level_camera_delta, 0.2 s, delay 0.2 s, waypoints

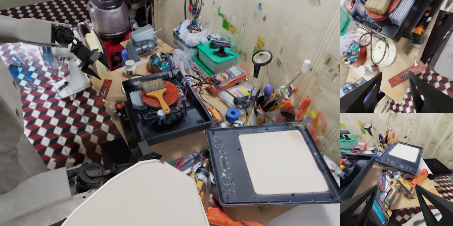R -16 646 369, 85 37 37, 42 -4 -91, 89. L -296 708 885, 60 80 -11, -56 32 -77, 61. Camera 835, 0 74 67, 100 0 0

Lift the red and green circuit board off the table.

R500500500 L483515522514530519501
